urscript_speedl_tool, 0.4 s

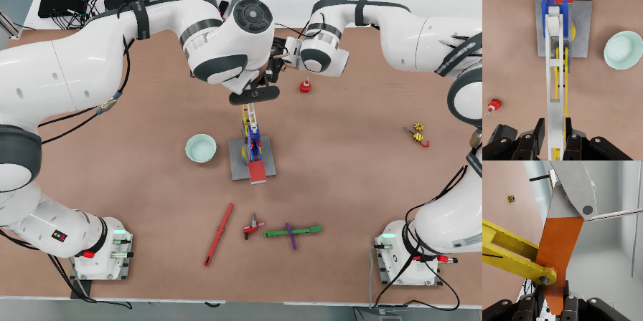R -29 735 728, -91 11 39, -4 -98 18, 26. L 1 707 521, -3 96 26, -99 1 -16, 28. Camera 1060, -2 93 38, 100 3 0

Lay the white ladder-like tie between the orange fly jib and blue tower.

speedl(in_tool([0.001, -0.012, 0.000, 0.16, 0.00, 0.20]), a=5) # right
rq_move(254) # right
speedl(in_tool([0.000, -0.002, 0.002, 0.00, 0.01, 0.00]), a=5) # left
rq_move(174) # left
